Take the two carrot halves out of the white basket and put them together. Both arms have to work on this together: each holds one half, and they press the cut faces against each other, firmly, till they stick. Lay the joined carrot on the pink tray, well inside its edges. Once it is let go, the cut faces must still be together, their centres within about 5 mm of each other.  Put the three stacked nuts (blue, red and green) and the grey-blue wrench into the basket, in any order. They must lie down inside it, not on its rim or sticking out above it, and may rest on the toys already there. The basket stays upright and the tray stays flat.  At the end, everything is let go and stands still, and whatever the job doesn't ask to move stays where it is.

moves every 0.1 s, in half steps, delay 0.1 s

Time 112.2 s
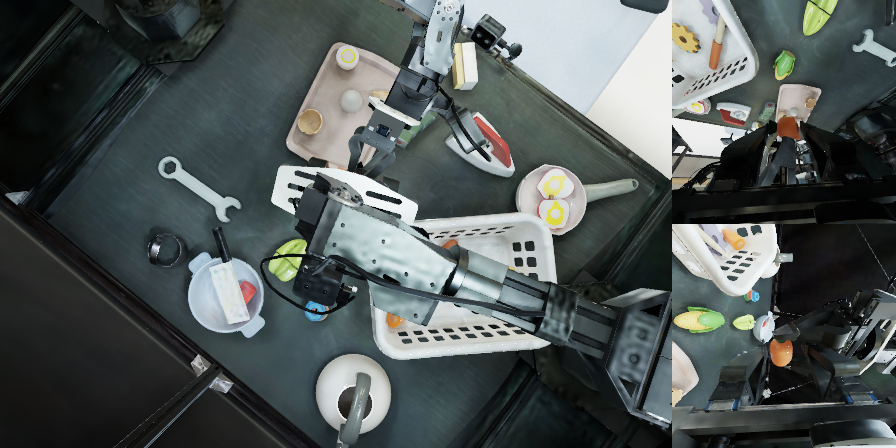C585 R503637270460542418484409461048 L506638271512595529405503530046

R496514501502500501460
R498512501502500499460
R498508501502500499466
R498504501500500500472
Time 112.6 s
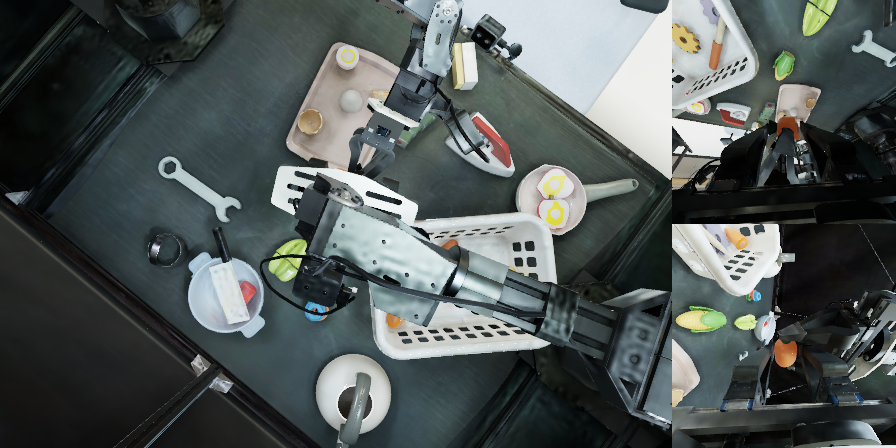C585 R503639270460542419485409461030 L506638271512595529405503530046

R500502500500500500472
R498502501502500499472
R498504501 L501504502
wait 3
L501502502499500498514
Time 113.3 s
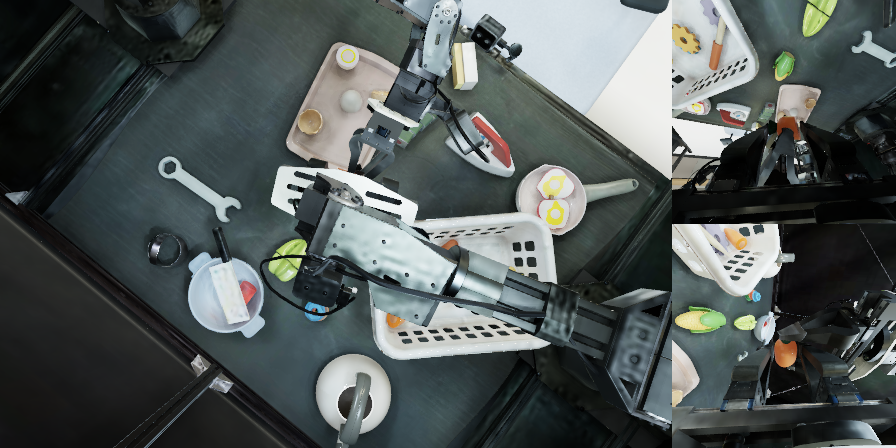C585 R503639270460541418485409461030 L506638271512595529405503530045

L501502502500500500511
L502502501500500500509
R500496500 L499502498
R502492499 L501504496
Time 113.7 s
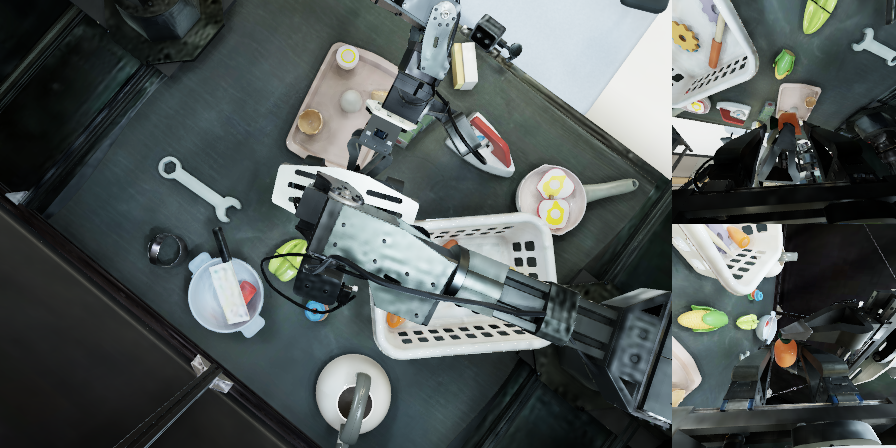C585 R503640270460543419484410460030 L506638272512595530405503530055

R502494501 L501504498
R502494499 L493490477
R502496501 L489482457
R502496501 L490476419
L490474386
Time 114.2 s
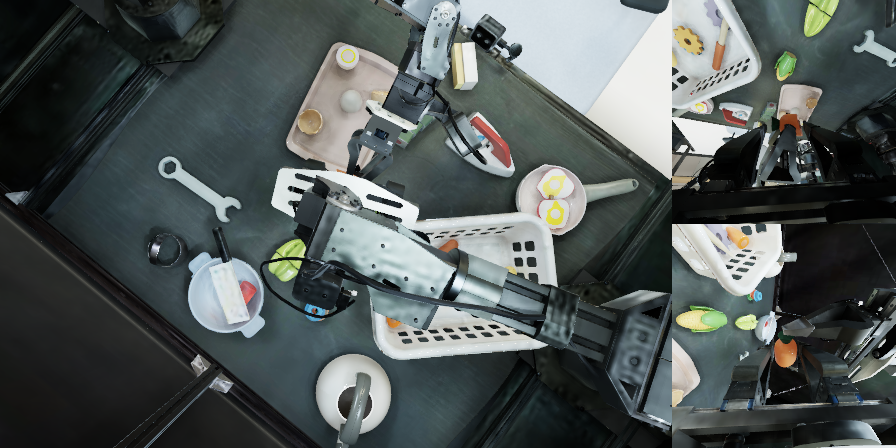C585 R503640270460542419485410460030 L506637269513595529405504531055

L522496368481506512477
L553520365460516521477
R503490518493498485490 L575538391439538533486
R508480533488494468490 L584548413426554539500
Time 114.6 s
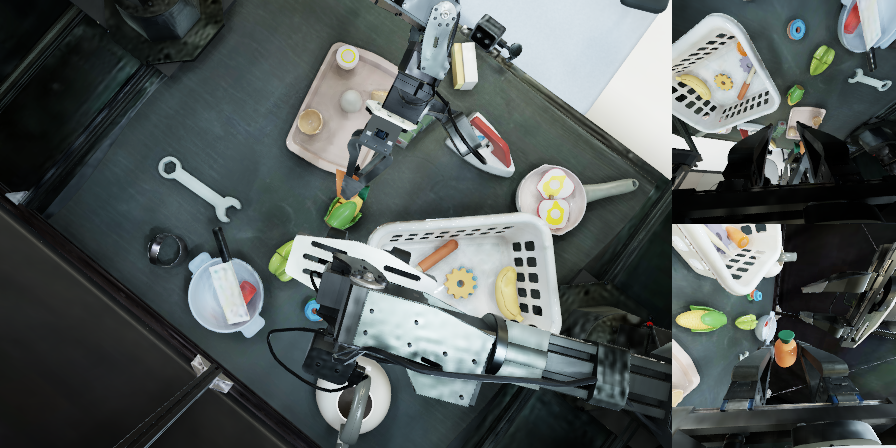C585 R503640270460542419484409461030 L511637247507599514407501536034

R515466548483492445490 L584548432424570538500
R521458556481488432490 L578548434425578536500
R523460554485490425490 L565556432430580530500
R521462548489492424490 L555566433435582526500
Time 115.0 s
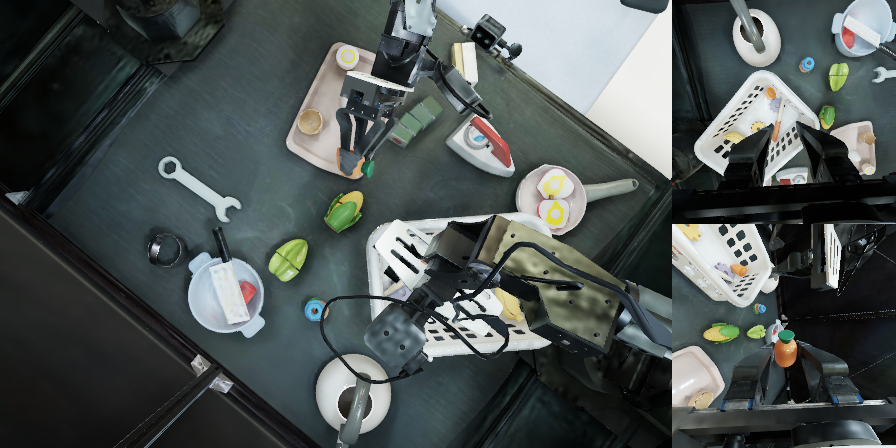C585 R505634277477544413456416468030 L526645236482595474429506570033

R522464539493496423490 L529586445448566522500
R523464533496498424490 L509604455460550519500
R524466524497500423490 L491606469475528514500
R523468520500502425490 L483604478484514509500
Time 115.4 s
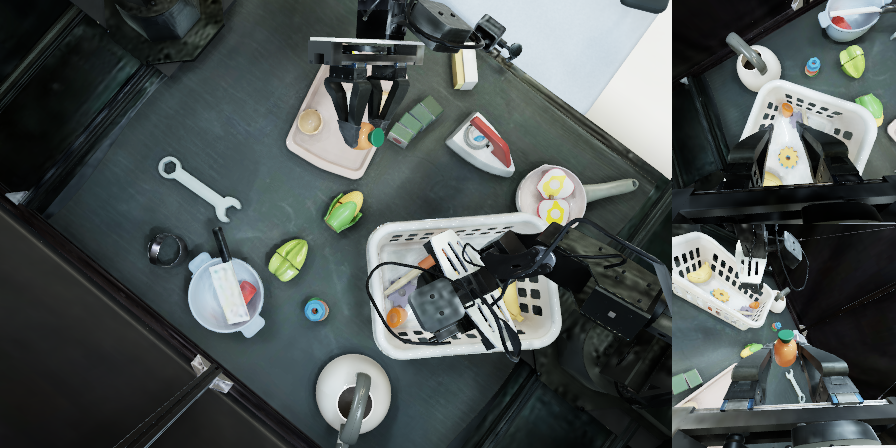C585 R508627283500545411421445472030 L530658228457581460455519587033

R525468513504502425490 L483582486489508504500
R525466507506504425490 L490562488491506499500
R525470499508506431490 L495538489493502498500
R520472492510508436490 L498524486495500497500
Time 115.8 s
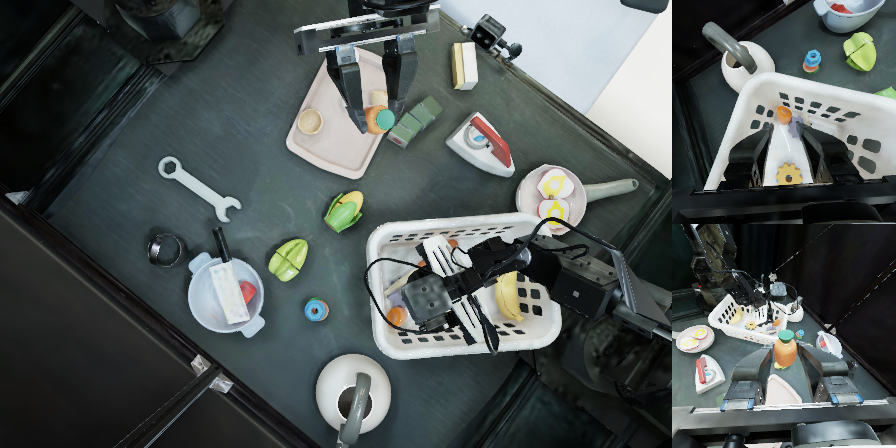C585 R512620286519542411404488474030 L528669227451577460459521589033

R515482487507506454490 L500516487495500497500
R509490489505504469490 L500514487494500495500
R506496492504502484490 L501512489494498495500
R503502495 L501512489494498495500
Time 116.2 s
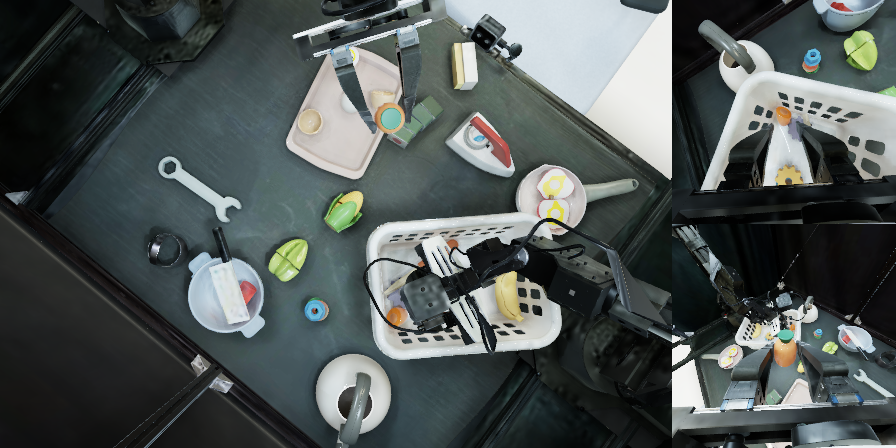C585 R514616284527539412404516478030 L528670227451577460459521589033

R501504498 L501510491
R501504498 L500504494
L501502496
R499504498
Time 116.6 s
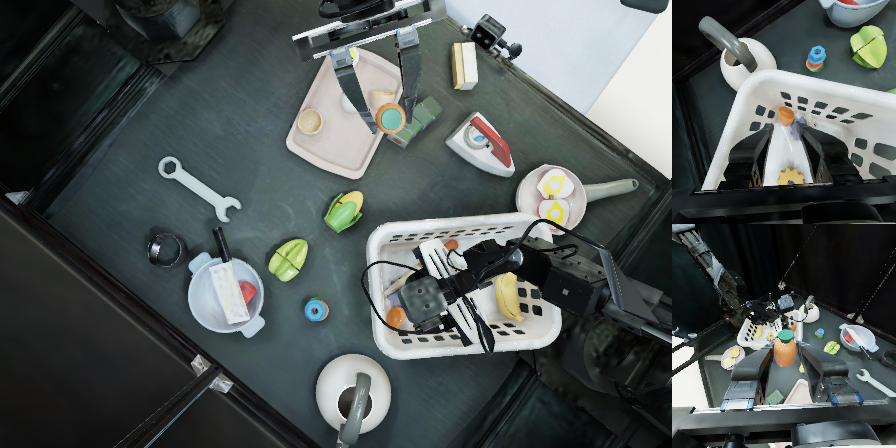C585 R514615284528539412404518478030 L528671226452577458459523588033

R499504498
R502504499
R501504498
hold
R502504499
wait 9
L494514500496502507500
L489526499491504511500
L492526500492506509500
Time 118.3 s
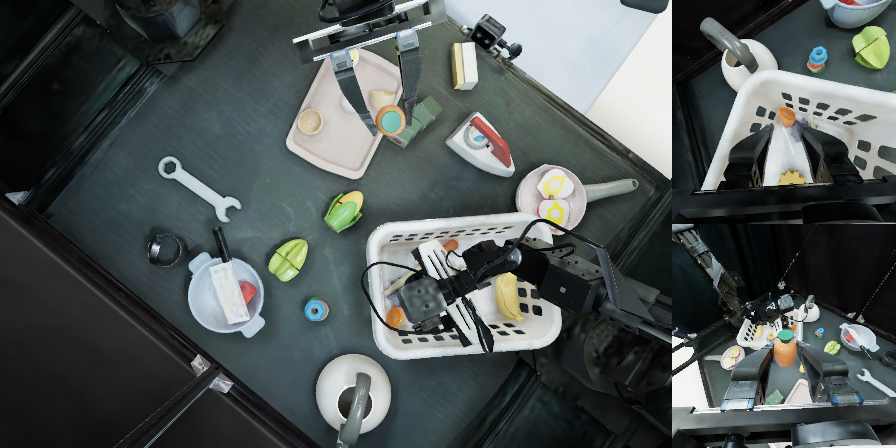C585 R514616284528540412404518478030 L527673225451575456458524588033

L492522502495506510500
L493520498497504509500
L493520498497504509500
L495518497496504507500
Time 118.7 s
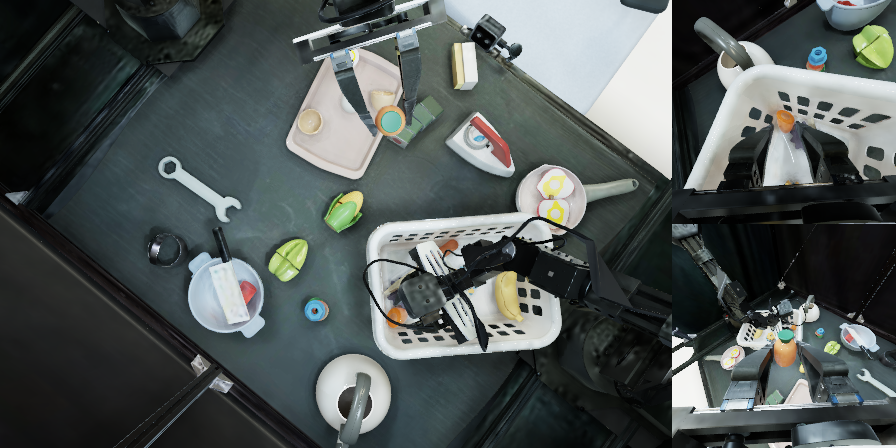C585 R514616284528540412404518478030 L526676225446571455459524588033

L498512501497504505500
L498512501497504505500
L498514499498504507500
L497516497496502507500
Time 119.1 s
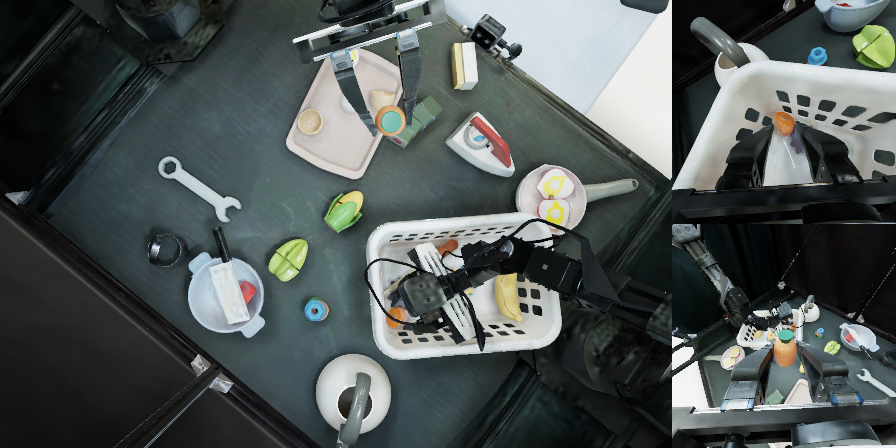C585 R514616284528540412404518478030 L525679224442568454459524588033

L498512499
L500506500
L502504501
L504502501
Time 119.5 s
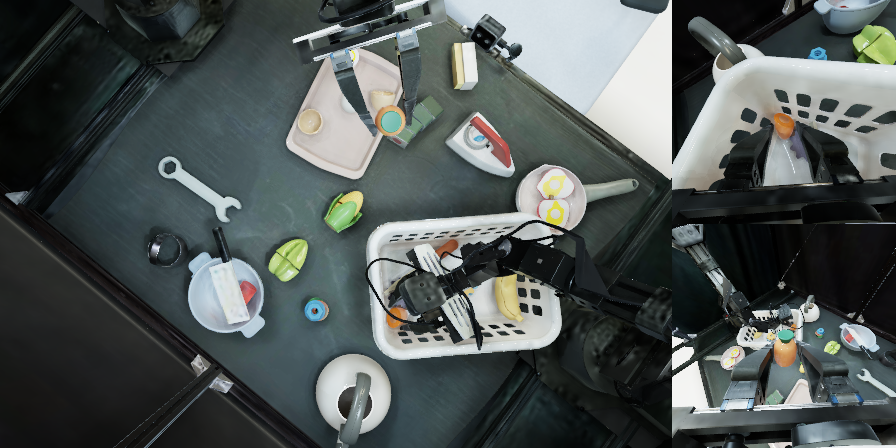C585 R514616284528540412404518478030 L524680224440565454459525588033

L504502501
L504504501500500500468
L502502501502500499468
L501502502502502499475
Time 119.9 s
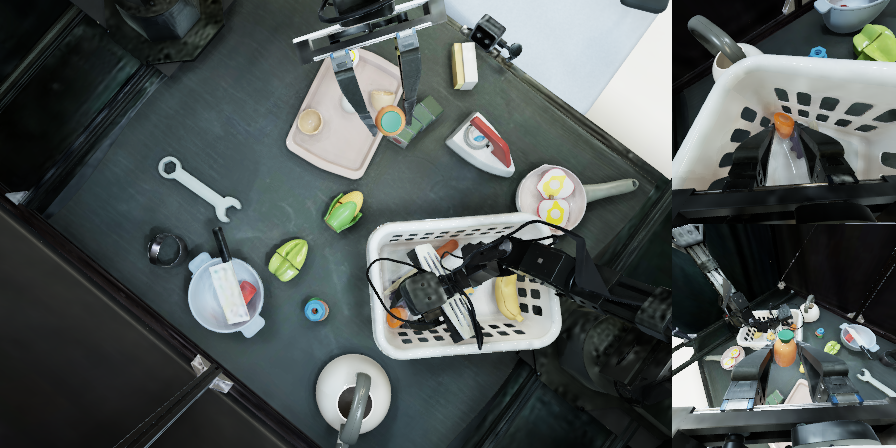C585 R514616284528540412404518478030 L525680224440565454459525588027

L502502501500500500475
L502500499500500500475
hold
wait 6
L504484507504498493490
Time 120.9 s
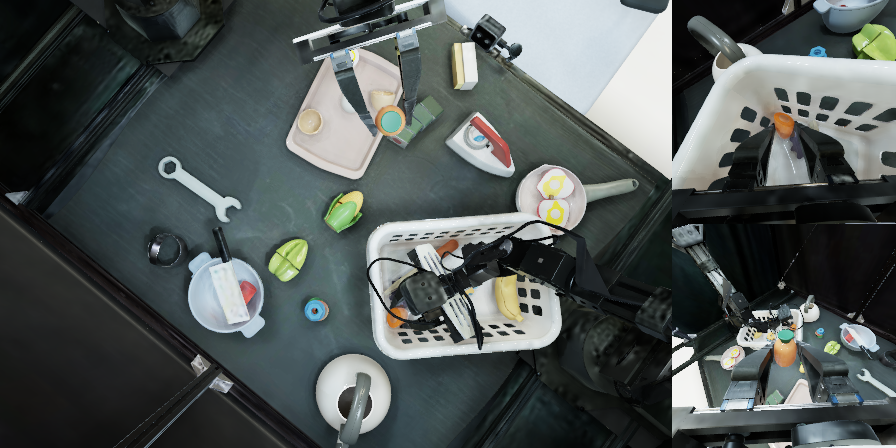C585 R514616284528540412404518478030 L525680224440565454460525588027

L510468514508496485490
L517450516513494479490
L517436516514492479490
L519406515512492484490
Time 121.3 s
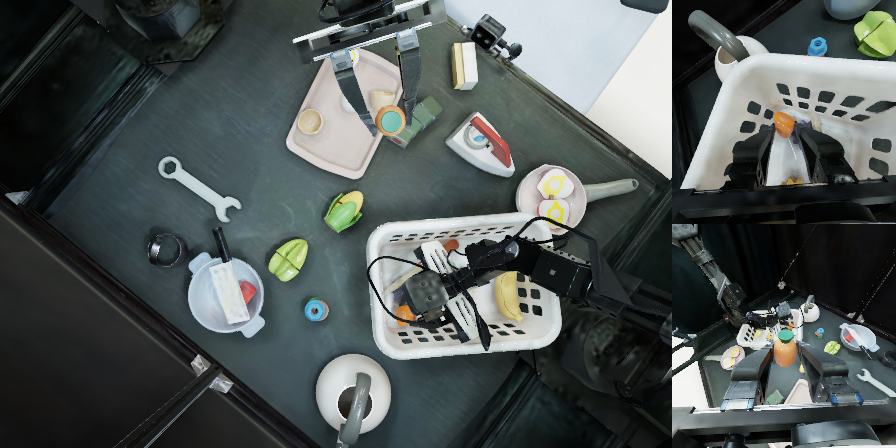C585 R514616284528540412404518478030 L529676225448573456462527589027

L516380512509492489490
L513358521508496500490
L508352533507500504490
L493374571506514527490
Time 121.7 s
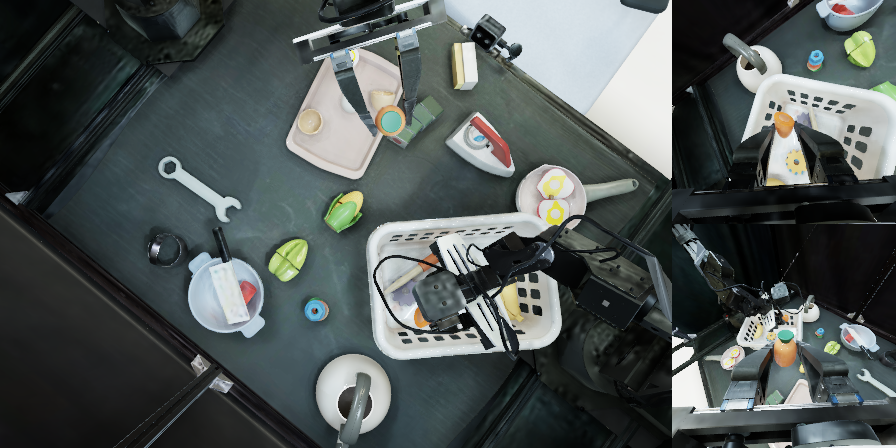C585 R514616284528540412404518478030 L533658228455579457461526588027

L474398598505524549490
L457426626509534562490
L449438635515536569490
L445452636522536564490
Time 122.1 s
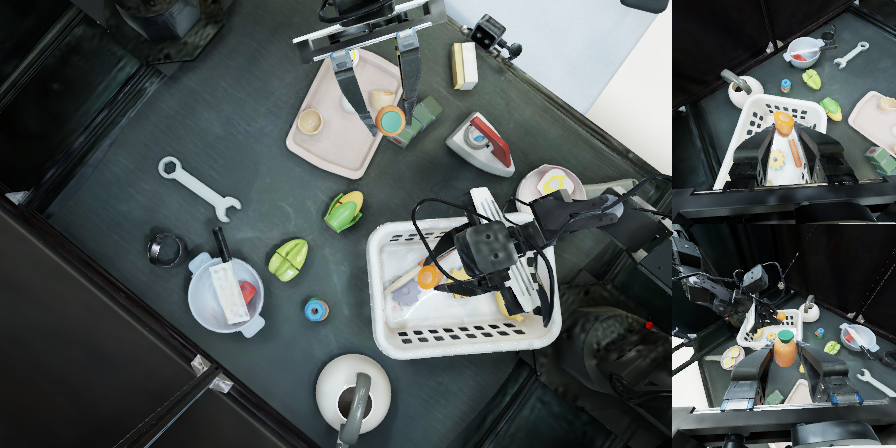C585 R514616284528540412404518478030 L530643244431565469468511594026

L447460635524538558490
L449464635528538550490
L451464634531536545490
L458468622527534534490
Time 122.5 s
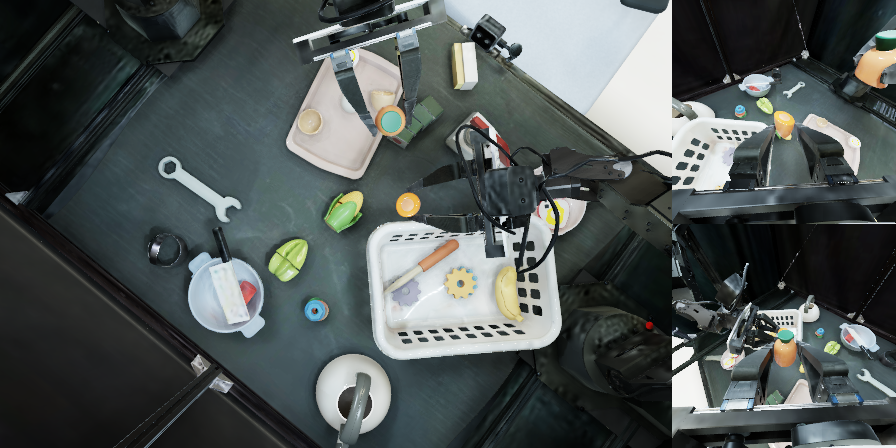C585 R514616284528540412404518478030 L522638267409541496488485598026

L462468608525530526490
L470470578519522519490
L475474554512514513490
L479478527505506509490
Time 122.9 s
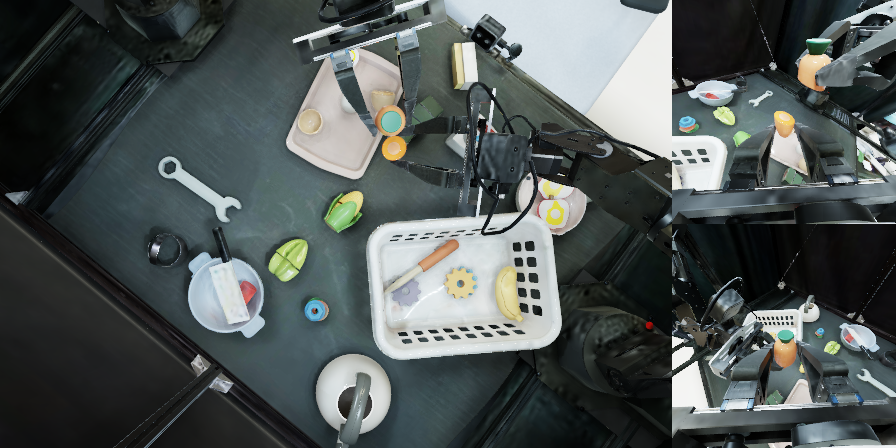C585 R514616284528540412404518478030 L518637283405528516507469595026

L483482512502502506490
L484482501500498506490
L485484498
L485484498502498506490
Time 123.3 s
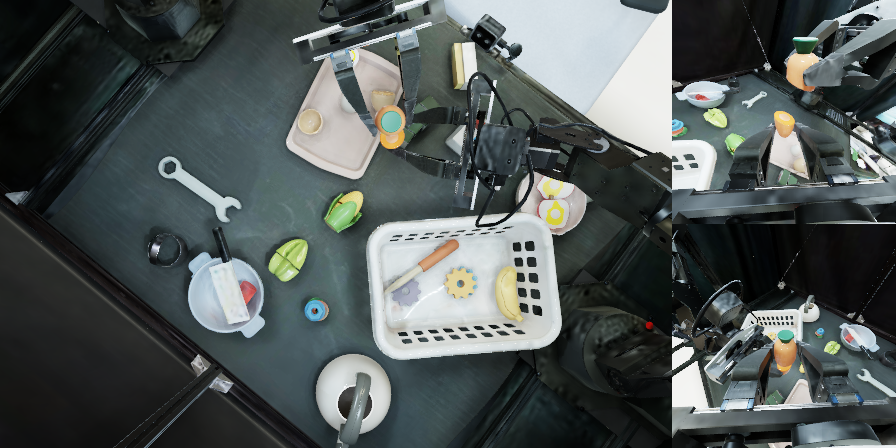C585 R514616284528540412404518478030 L517637285406527519510469594026

L485484500
L489486499
L494494500
L496496499
